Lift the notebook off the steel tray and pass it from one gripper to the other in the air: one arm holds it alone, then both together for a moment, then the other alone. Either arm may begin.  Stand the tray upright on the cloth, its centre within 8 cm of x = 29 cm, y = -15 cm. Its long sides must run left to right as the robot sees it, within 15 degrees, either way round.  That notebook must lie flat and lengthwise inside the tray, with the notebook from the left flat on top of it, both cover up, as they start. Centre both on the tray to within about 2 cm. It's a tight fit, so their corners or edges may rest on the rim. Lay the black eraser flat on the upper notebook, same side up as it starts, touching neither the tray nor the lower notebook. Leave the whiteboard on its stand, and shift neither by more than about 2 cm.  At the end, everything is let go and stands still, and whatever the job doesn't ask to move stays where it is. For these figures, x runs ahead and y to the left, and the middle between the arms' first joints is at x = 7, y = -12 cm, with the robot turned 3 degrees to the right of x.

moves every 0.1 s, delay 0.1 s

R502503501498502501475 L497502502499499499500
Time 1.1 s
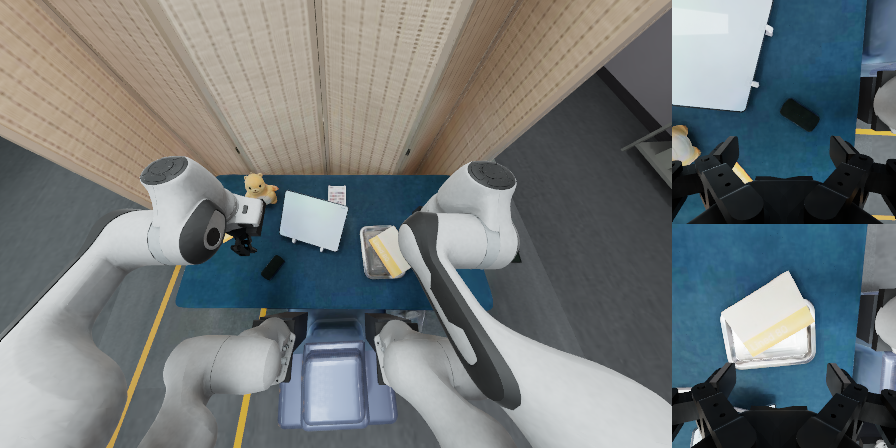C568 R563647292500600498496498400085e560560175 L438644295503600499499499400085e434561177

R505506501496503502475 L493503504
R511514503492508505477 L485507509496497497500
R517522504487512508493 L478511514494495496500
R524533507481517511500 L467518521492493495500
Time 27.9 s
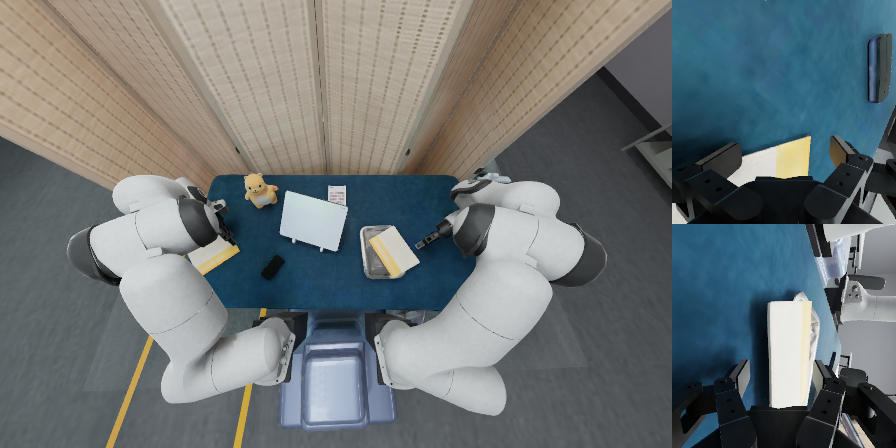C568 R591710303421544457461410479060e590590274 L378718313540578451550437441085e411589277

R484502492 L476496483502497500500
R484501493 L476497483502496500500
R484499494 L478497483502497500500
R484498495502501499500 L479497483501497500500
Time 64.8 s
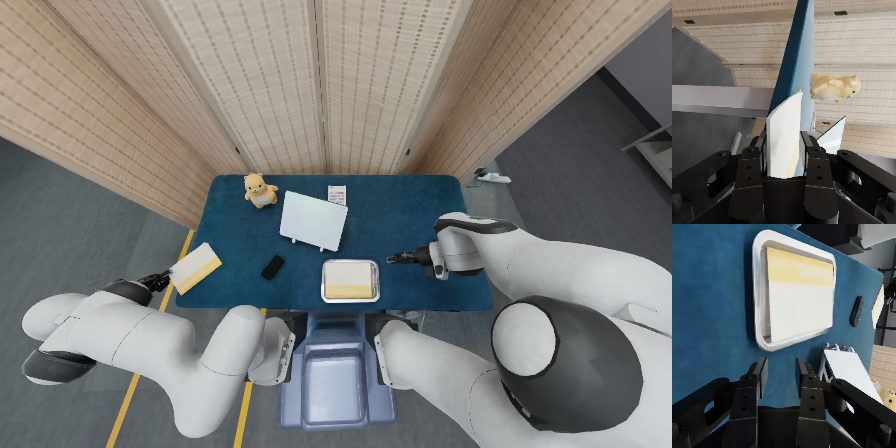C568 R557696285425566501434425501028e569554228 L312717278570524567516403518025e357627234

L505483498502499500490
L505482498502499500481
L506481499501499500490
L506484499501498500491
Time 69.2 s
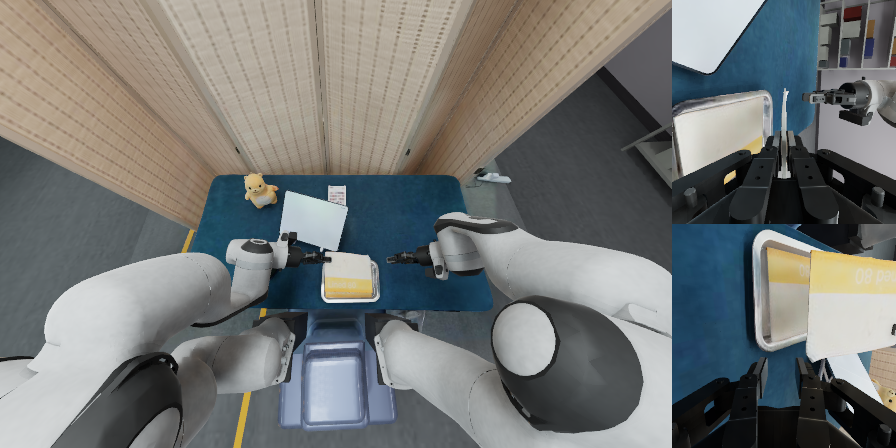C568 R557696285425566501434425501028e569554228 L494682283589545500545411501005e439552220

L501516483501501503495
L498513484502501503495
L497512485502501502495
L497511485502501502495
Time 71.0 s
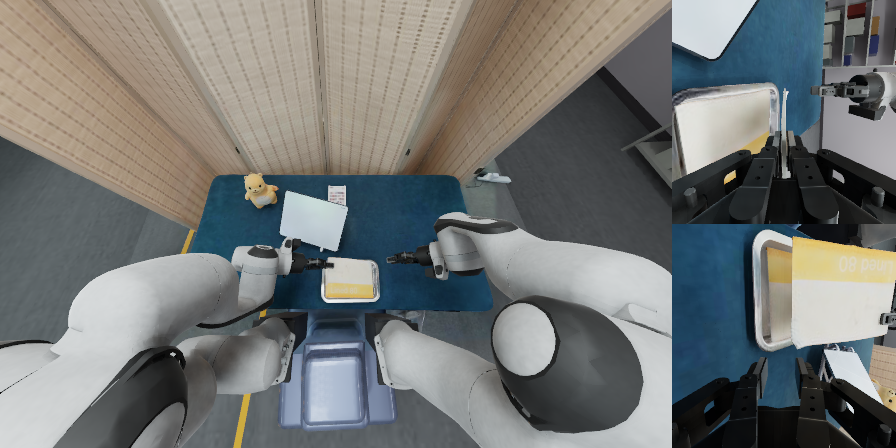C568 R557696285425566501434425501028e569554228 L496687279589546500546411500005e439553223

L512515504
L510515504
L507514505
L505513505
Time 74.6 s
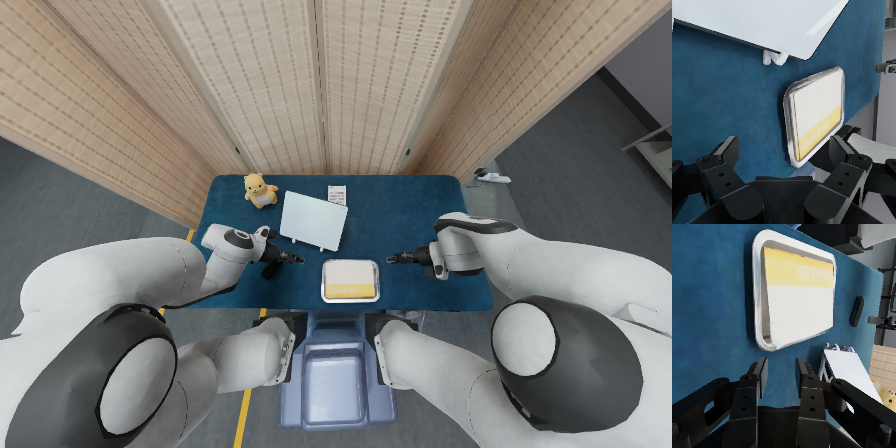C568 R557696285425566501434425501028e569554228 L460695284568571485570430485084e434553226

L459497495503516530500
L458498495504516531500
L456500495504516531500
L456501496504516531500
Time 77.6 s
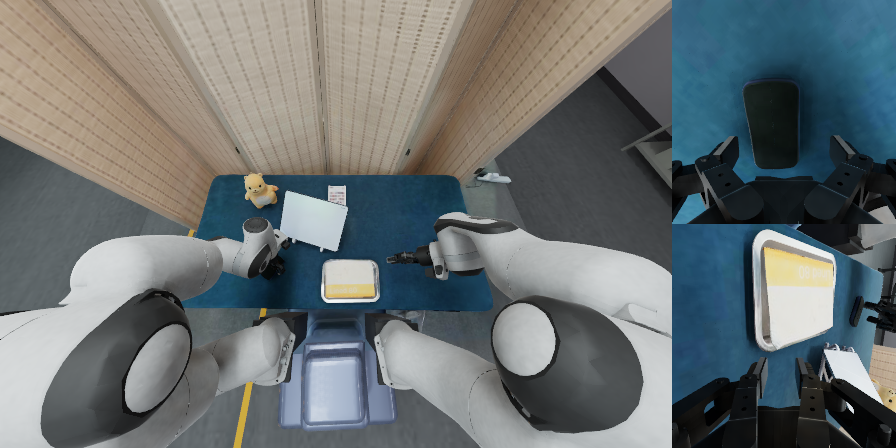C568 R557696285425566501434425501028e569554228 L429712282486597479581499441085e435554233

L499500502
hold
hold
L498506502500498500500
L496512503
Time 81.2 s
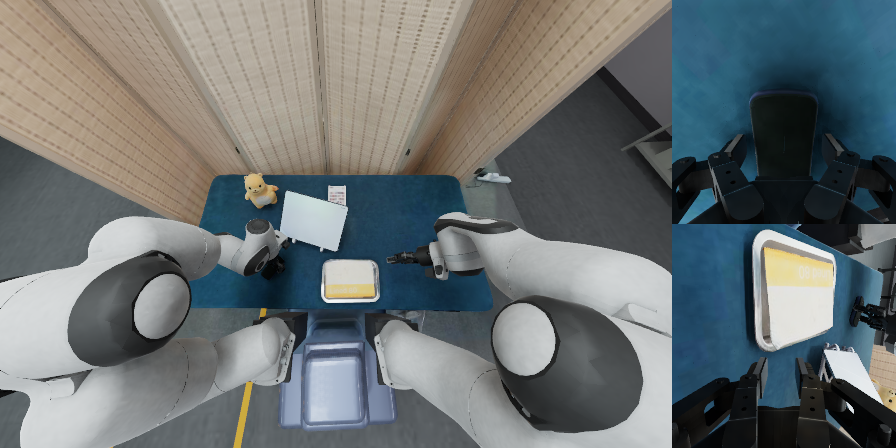C568 R557696285425566501434425501028e569554228 L428720284485597478583500444067e429558244

L500499500500500500494
L500499500500500500460
L500499500500500500460
L500499500500500500460
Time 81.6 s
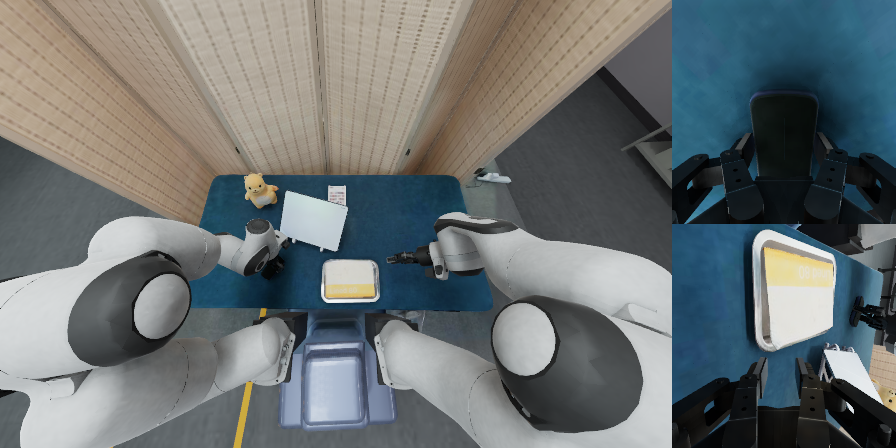C568 R557696285425566501434425501028e569554228 L428720284485597478583500444056e429558244

L500498499500500500460
L500498499500500500460
L500498499500500500460
L501492500
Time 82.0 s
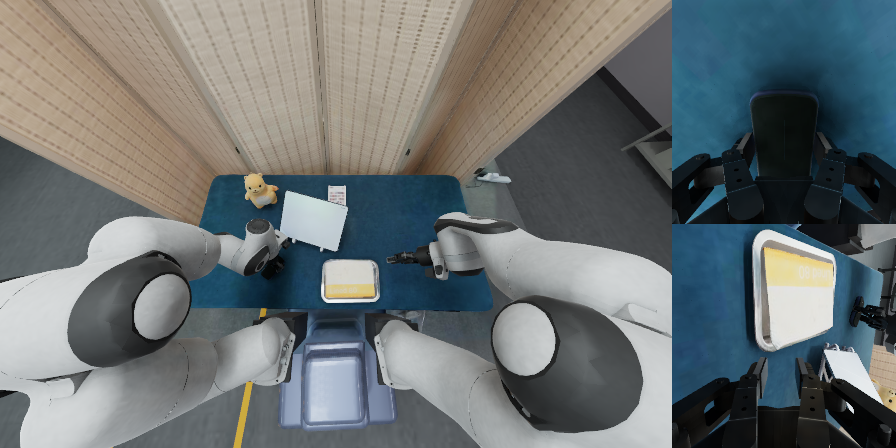C568 R557696285425566501434425501028e569554228 L428720284485597478583500444055e430558243

L503486501
L506470503
L508455504
L514444503
L519438501502503503490
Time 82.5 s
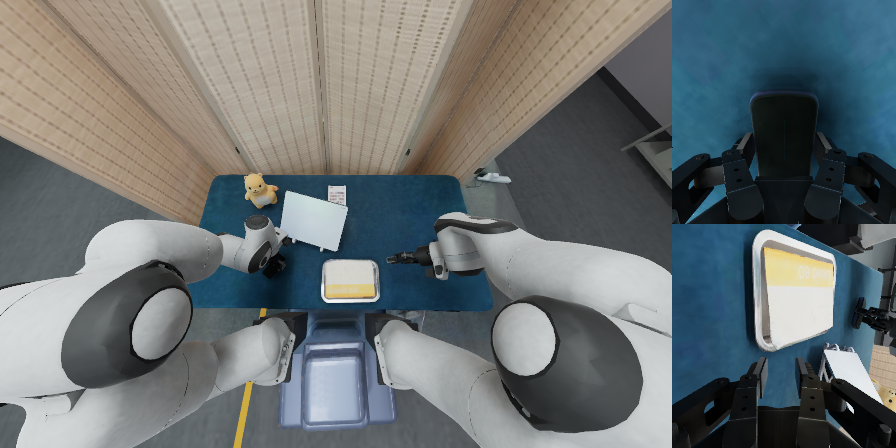C568 R557696285425566501434425501028e569554228 L431715286488597477584497446055e433556239

L534446494502503503490
L547457488502502502490
L563473480
L572486474
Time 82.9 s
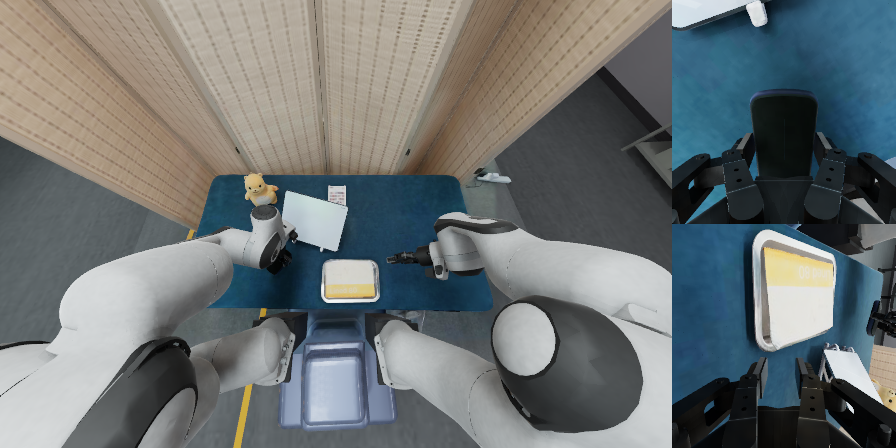C568 R557696285425566501434425501028e569554228 L442701287487597478583499444055e441553223

L577495471
L578498470
L578499473
L579498476
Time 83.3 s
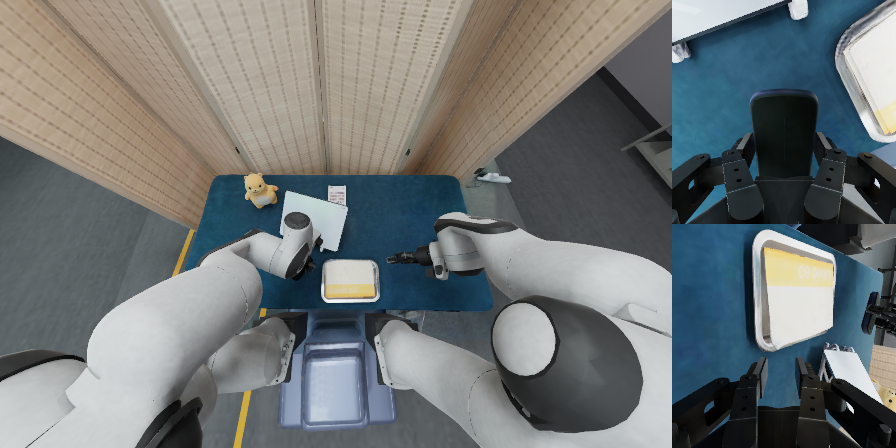C568 R557696285425566501434425501028e569554228 L467699280486597480582500443055e446553217

L578499479
L577501480497499499490
L571503482496499499490
L565505483495498499490
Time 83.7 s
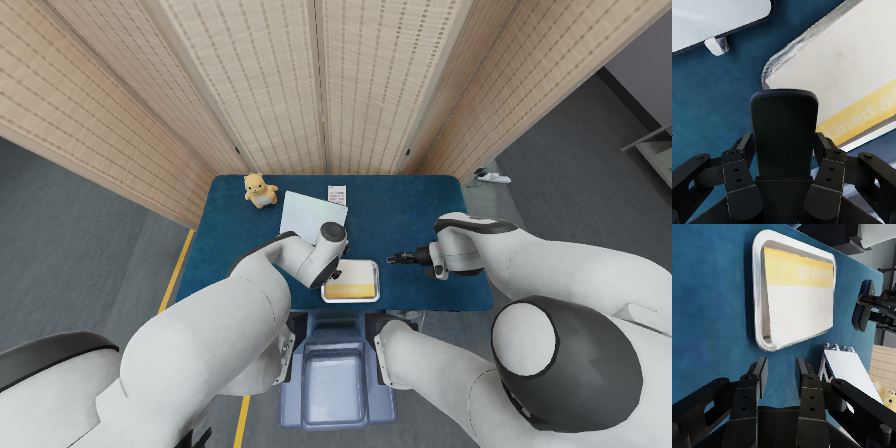C568 R557696285425566501434425501028e569554228 L490698274485597483582503443055e449553218

L554507486495498500490
L546509489496499501490
L537514492496500501490
L531517494497500501490
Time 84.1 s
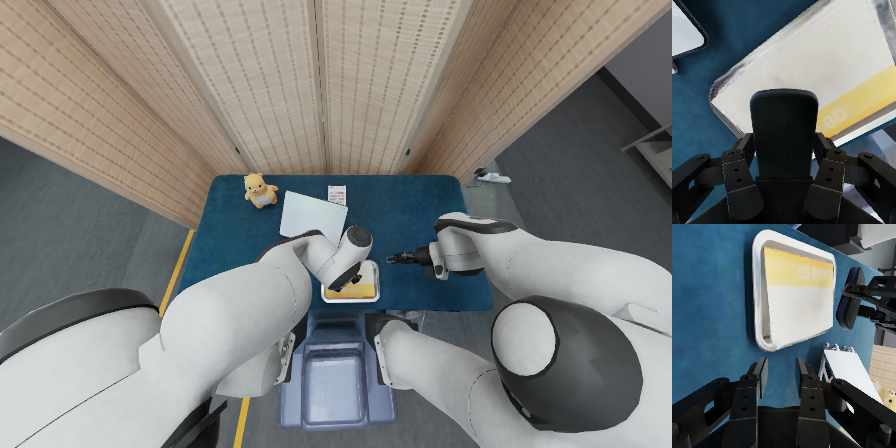C568 R557696285425566501434425501028e569554228 L507699270486597481583501444055e451555227

L524522496497500501490
L520525498
L515523499
L511520500
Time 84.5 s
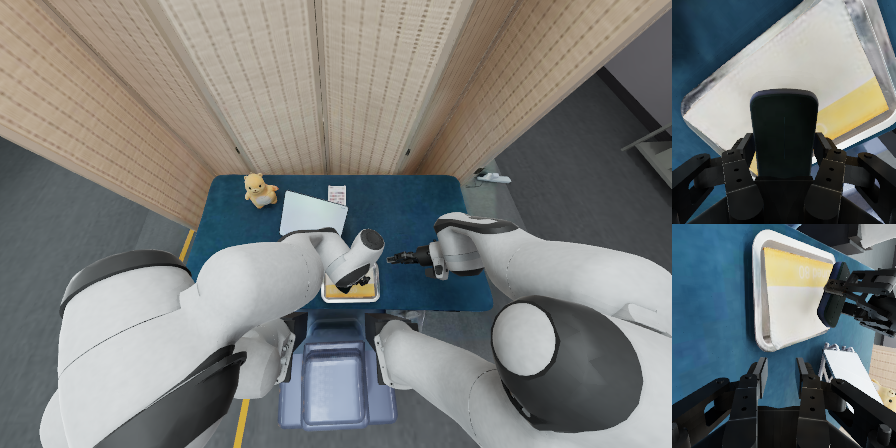C568 R557696285425566501434425501028e569554228 L514705269485597480583501444055e454558238

L506513501
L503507502
L501503502
L500500503
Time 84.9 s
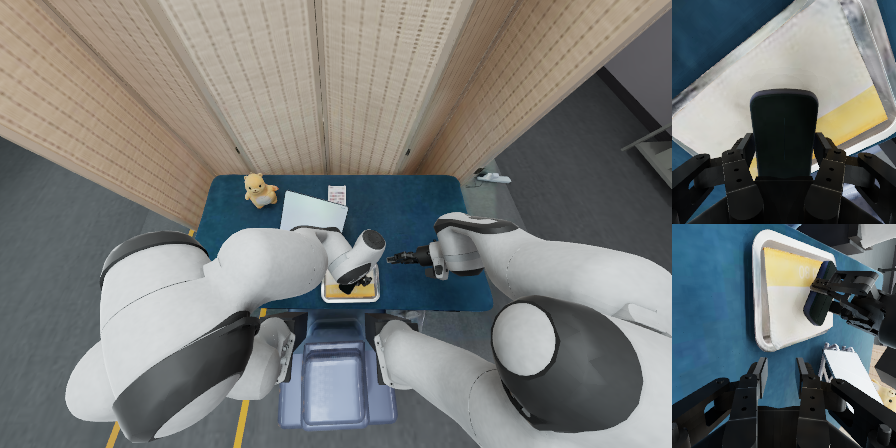C568 R557696285425566501434425501028e569554228 L516709268486596478583499444055e455561245

L500500502
L500500502
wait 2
L499500502
hold
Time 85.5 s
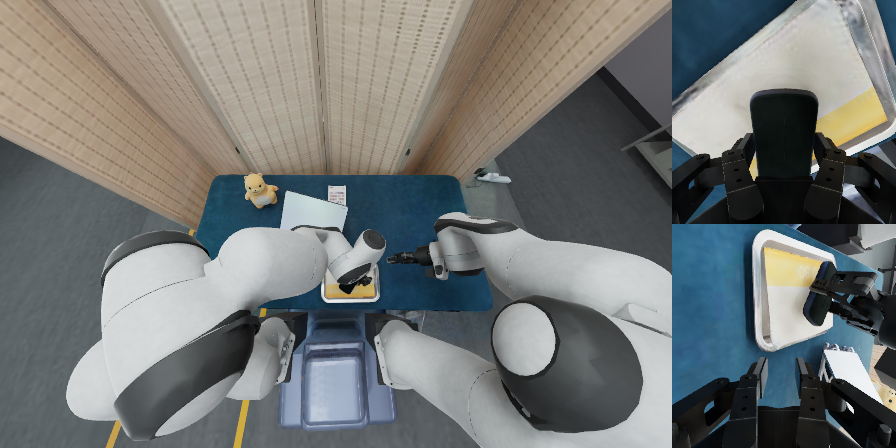C568 R557696285425566501434425501028e569554228 L516709268485596478583500444055e455561245

hold
hold
L500502501
L500504501
L500506500
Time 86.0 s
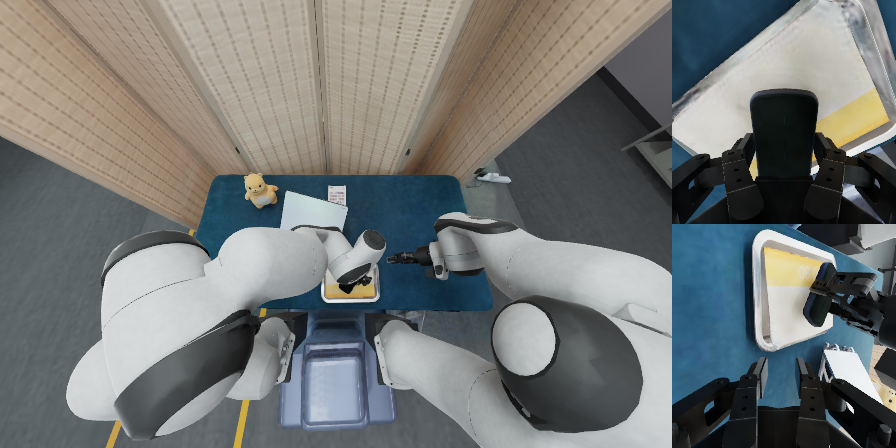C568 R557696285425566501434425501028e569554228 L516709269485597479583500444055e455561245

L501507499
L501507499
L501507499
L501507499
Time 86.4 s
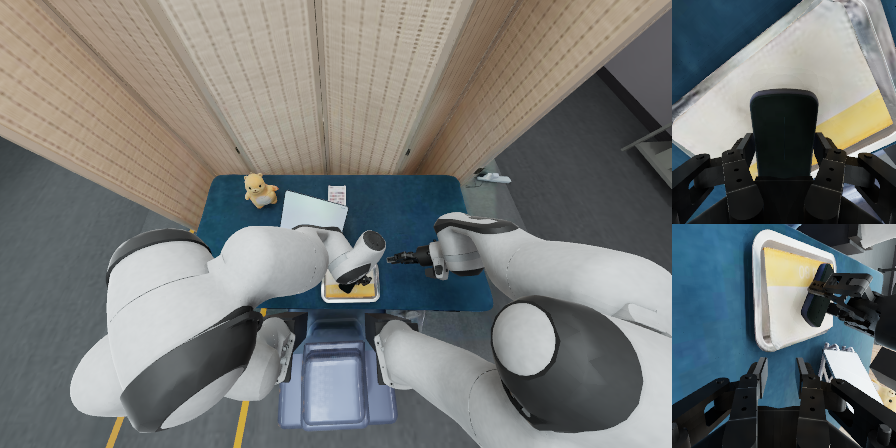C568 R557696285425566501434425501028e569554228 L516710269485597479583501444055e455561246

L501507499
L502507499
L502506499
L502506500
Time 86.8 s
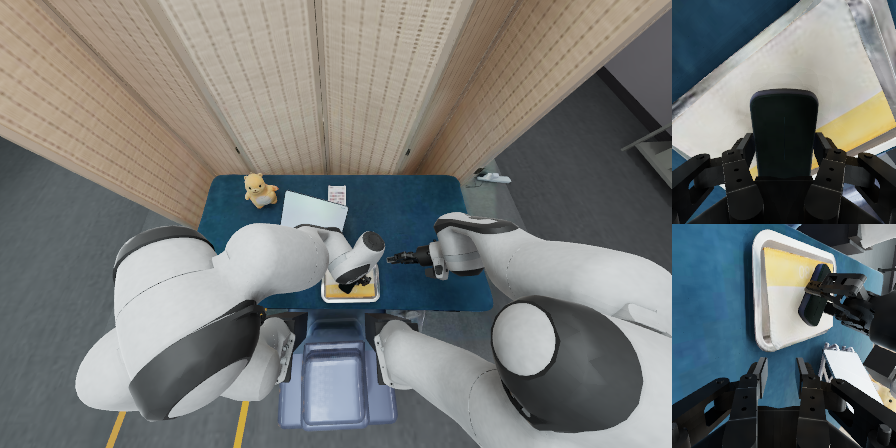C568 R557696285425566501434425501028e569554228 L516712269485597479583501444055e456562247

L502506500
L501506500
L501507500
L501507500
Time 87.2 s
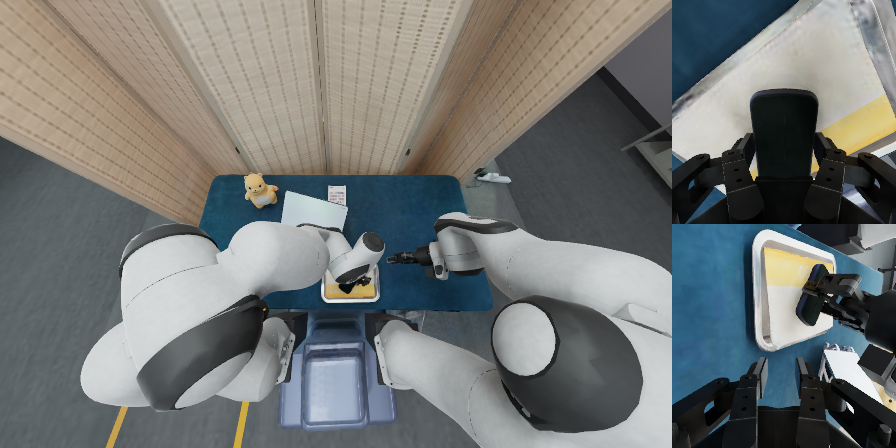C568 R557696285425566501434425501028e569554228 L516713269485597479583501444055e456563248

L502507500
L502507500
L500500500500500500490
hold
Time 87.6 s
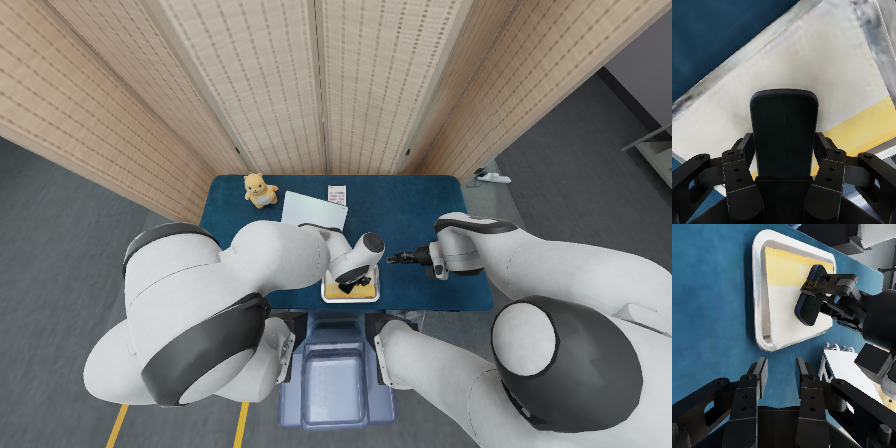C568 R557696285425566501434425501028e569554228 L516714269484597480583501444055e457563249

hold
hold
L500500500500500500520
L500500500500500500520
L500500500500500500520
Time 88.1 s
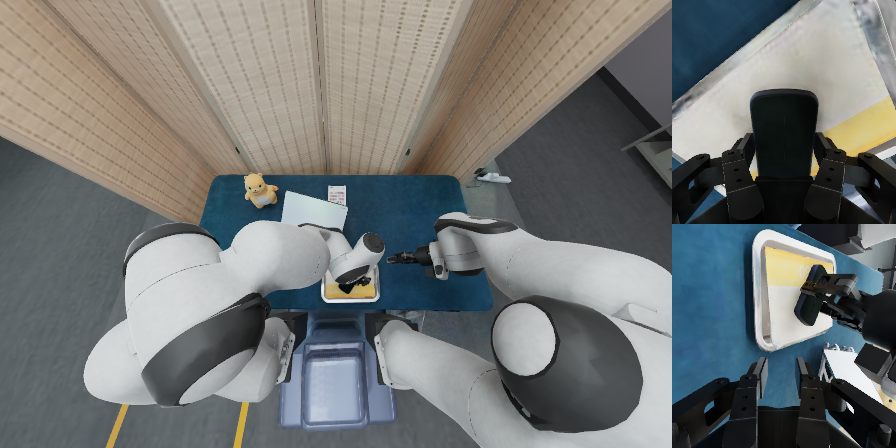C568 R557696285425566501434425501028e569554228 L516714269484597480583501444058e457563249

L500500500500500500514
hold
hold
hold
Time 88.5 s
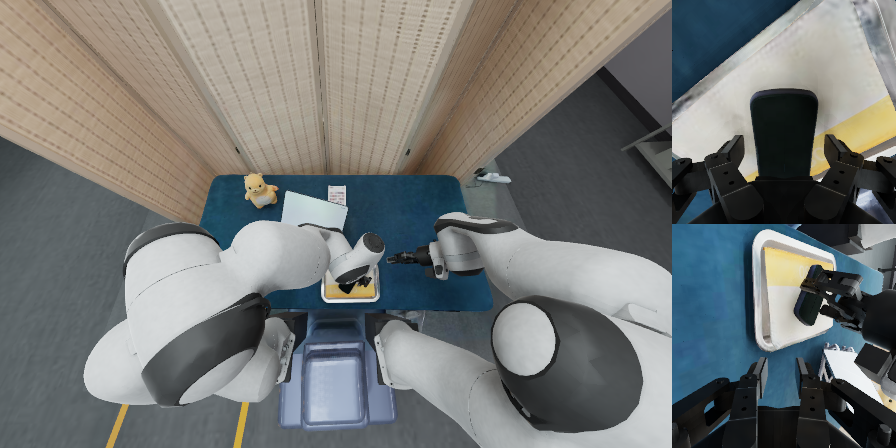C568 R557696285425566501434425501028e569554228 L516714269484597480583501444075e457563249

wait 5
L500492500
L500485500
L496468501
L491451500
L477434505
L463425509
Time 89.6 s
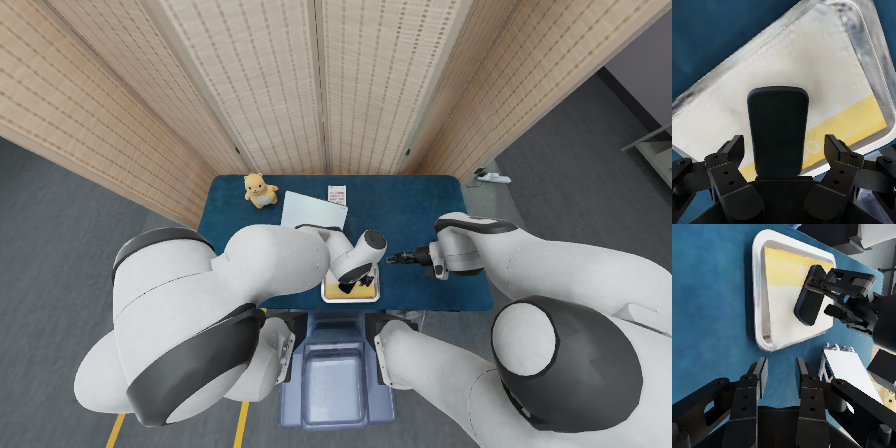C568 R557696285425566501434425501028e569554228 L517708269486596477583499445075e455561244

L443429513503502501500
L449450509504501501500
L439460507503501501500
L442472504
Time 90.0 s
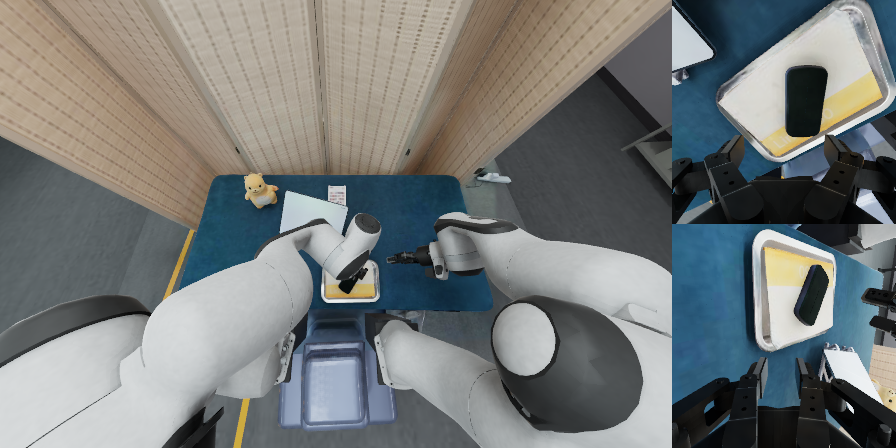C568 R557696285425566501434425501028e569554228 L508689274485597479583501444075e450554223

L445478503
L452482502
L461485500
L471488497
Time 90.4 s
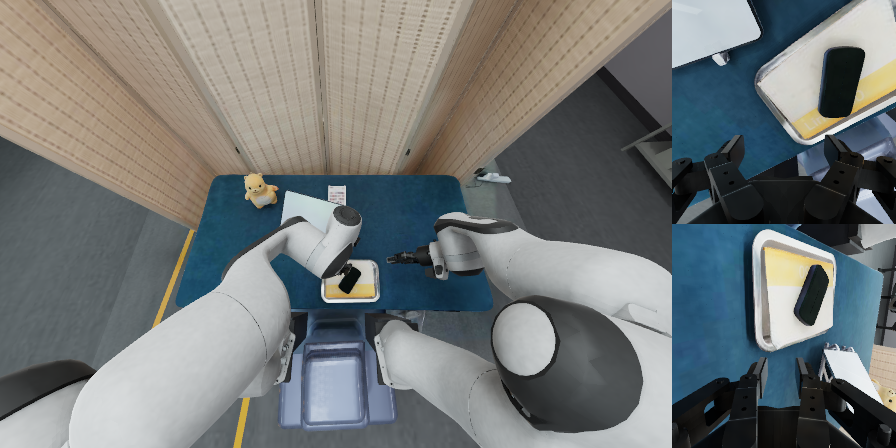C568 R557696285425566501434425501028e569554228 L494683277484597480583502444075e447553210

L476490496
L479492495
L480493495
L481493494
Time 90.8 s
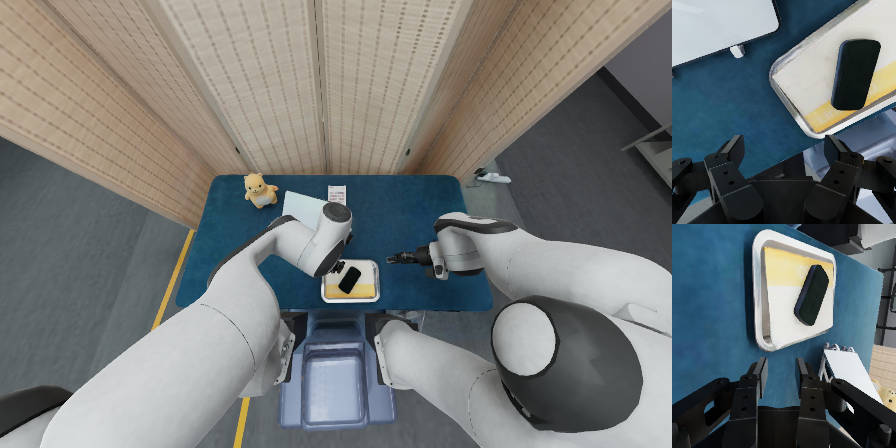C568 R557696285425566501434425501028e569554228 L488681278484597480583502444075e446553206

L481494494
L482494494
L482494494
L483494494
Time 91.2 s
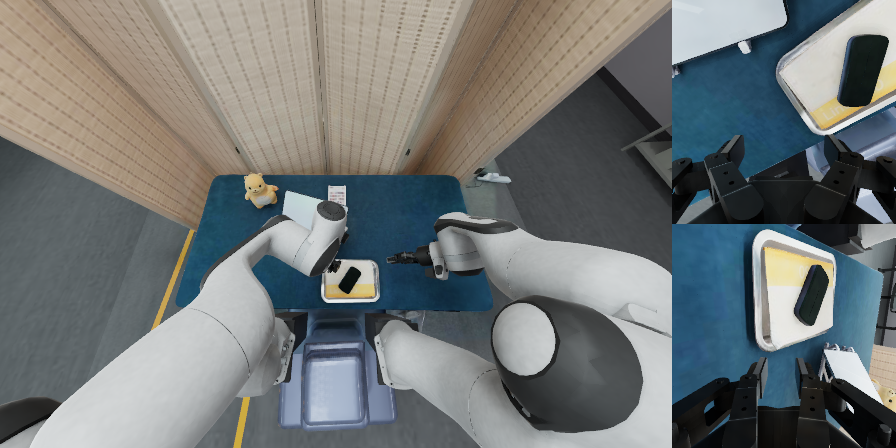C568 R557696285425566501434425501028e569554228 L485680279484597480583502444075e446553205

L486495494
L489495494
L491496493
L491496493
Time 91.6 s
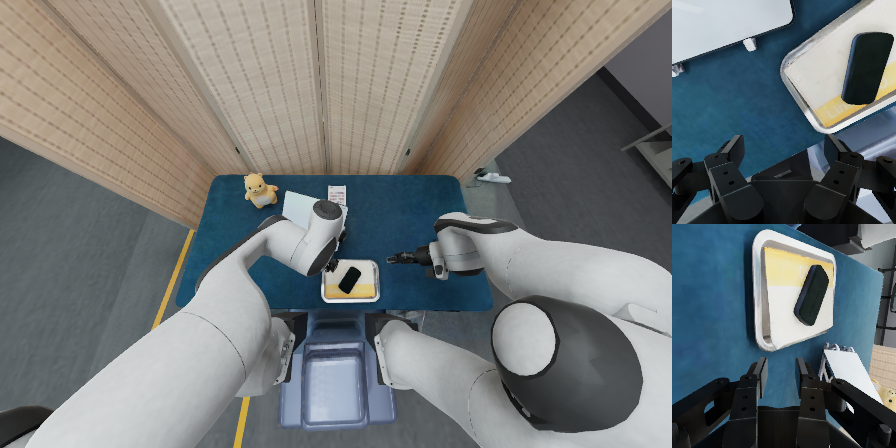C568 R557696285425566501434425501028e569554228 L484680279484597480583502444075e445553204

L491496493
L491496493
L492497493
L492497493
L493497494
L494497495
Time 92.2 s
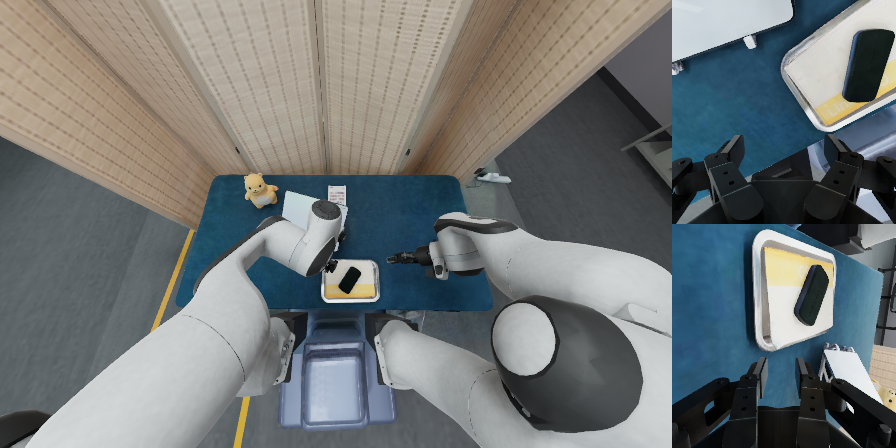C568 R557696285425566501434425501028e569554228 L483679279484597479582502444075e445553203

L495497495
L496498496
L497498497
L498499497
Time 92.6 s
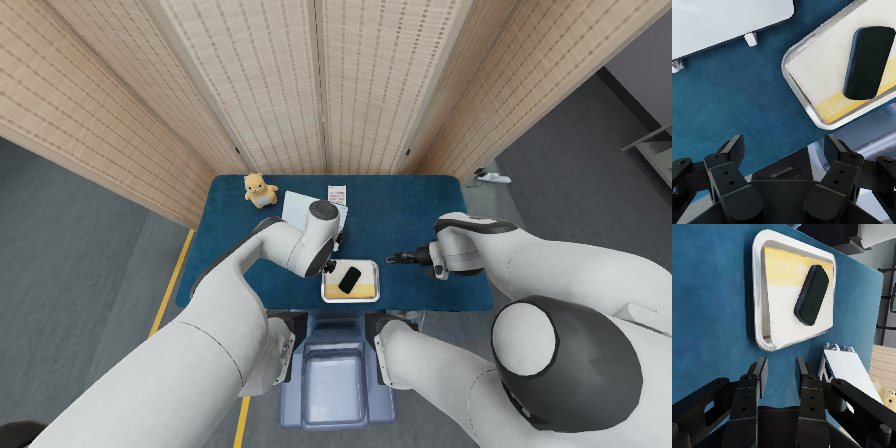C568 R557696285425566501434425501028e569554228 L482679278484597479583501444075e445554201

L498499497
L498499497
L498499497
L498499497
L498499497
L498499498
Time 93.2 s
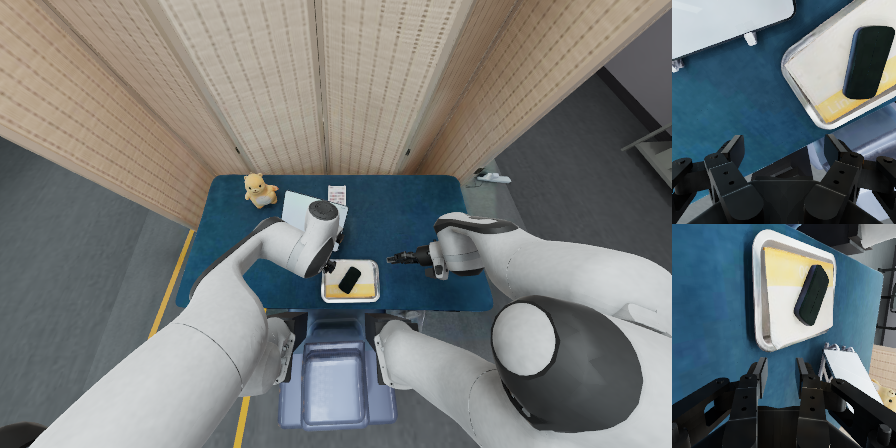C568 R557696285425566501434425501028e569554228 L482679278485597479583501444075e445554201

L499499498
hold
hold
hold
